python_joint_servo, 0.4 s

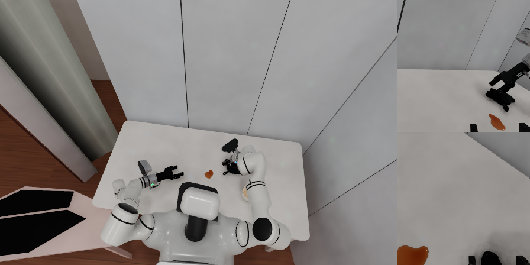R joints 88 105 -73 45 -95 -30 83, 494 -156 47, 37 24 -90, 66 -75 7, 63. L joints -33 -118 164 -22 -25 90 -68, 383 129 94, 51 -81 -30, -71 -59 39, 64. Camera -158 -22 1326, 55 4 -84, 7 -100 0
right.servo_j([1.544, 1.830, -1.269, 0.791, -1.654, -0.528, 1.446])
right.gripper.move(0.063)
left.servo_j([-0.574, -2.066, 2.865, -0.378, -0.431, 1.574, -1.179])
left.gripper.move(0.064)

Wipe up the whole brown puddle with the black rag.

right.servo_j([1.502, 1.863, -1.303, 0.706, -1.686, -0.537, 1.515])
right.gripper.move(0.064)
